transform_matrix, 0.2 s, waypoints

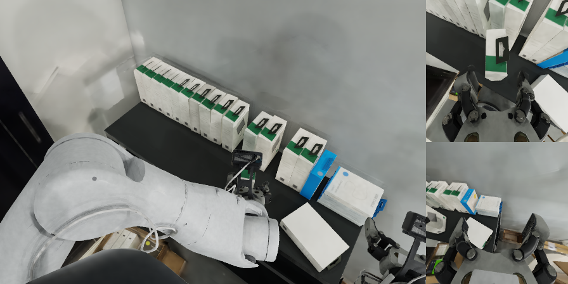R 557 -238 248, 95 14 -29, 15 -99 -1, 120. L 535 98 141, 72 38 -57, 47 -88 0, 81. Camera 163 -51 812, 51 36 -78, 58 -82 0
right matrix: 0.291 0.147 0.945 0.557 0.034 -0.989 0.143 -0.238 0.956 -0.009 -0.293 0.248; gripper: 0.120
left matrix: 0.507 0.467 0.725 0.535 0.267 -0.884 0.383 0.098 0.820 0.000 -0.573 0.141; gripper: 0.081

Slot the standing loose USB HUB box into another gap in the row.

left matrix: 0.509 0.466 0.724 0.539 0.268 -0.885 0.382 0.100 0.818 0.000 -0.575 0.134; gripper: 0.080
